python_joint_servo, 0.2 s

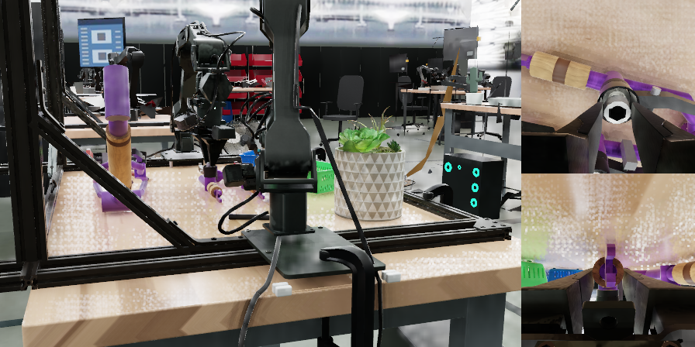R joints -17 113 35 47 -18 -11, 76 -42 22, -5 85 -52, -100 -7 0, 26. L joints -1 132 115 -76 -1 76, -15 20 78, 0 6 -100, -22 97 6, 20. Camera -283 -1223 269, 30 94 -17, 95 -30 0
right.servo_j([-0.303, 1.975, 0.609, 0.827, -0.309, -0.184])
right.gripper.move(0.026)
left.servo_j([-0.026, 2.311, 2.008, -1.319, -0.014, 1.319])
left.gripper.move(0.020)

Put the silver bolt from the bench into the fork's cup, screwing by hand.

right.gripper.move(0.000)
left.servo_j([-0.032, 2.304, 1.988, -1.308, -0.027, 1.817])
left.gripper.move(0.015)
